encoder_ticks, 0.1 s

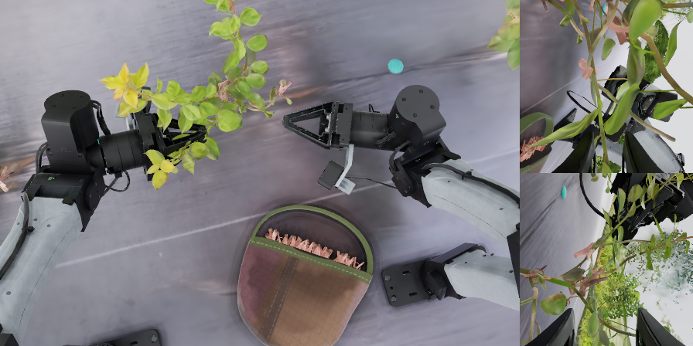R joints 12 86 27 48 -56 -108, 307 -100 155, 36 93 -11, -11 16 98, 40. L joints -18 96 54 3 63 -73, 322 51 162, 6 -96 -29, 34 -25 91, 20. Camera 135 -2 828, 16 -4 -99, -24 -97 0
2189,3028,2356,2599,1411,817,40,1845,3145,2661,2080,2769,1223,20

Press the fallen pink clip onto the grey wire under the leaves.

2189,3028,2356,2599,1411,817,40,1826,3157,2642,2132,2776,1198,34
